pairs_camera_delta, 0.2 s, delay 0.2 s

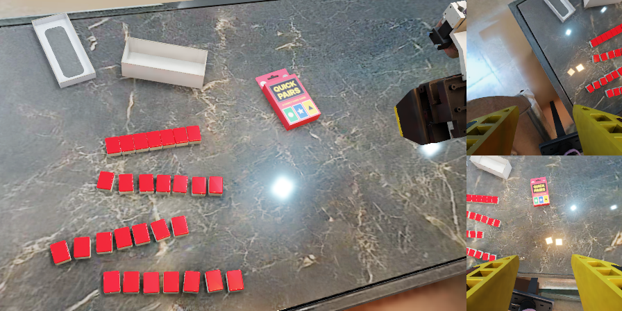R 234 -51 553, -29 4 96, 93 -24 29, 62. L -385 -45 447, -4 9 99, 97 24 2, 61. Camera 693, 16 -46 -87

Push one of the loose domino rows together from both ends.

R: position x=-50 y=+9 z=+19 rotation rx=+3.5 ry=-7.5 rz=-11.4 grip=-13 | L: position x=+41 y=+4 z=+35 rotation rx=-0.3 ry=+7.9 rz=+12.9 grip=-12
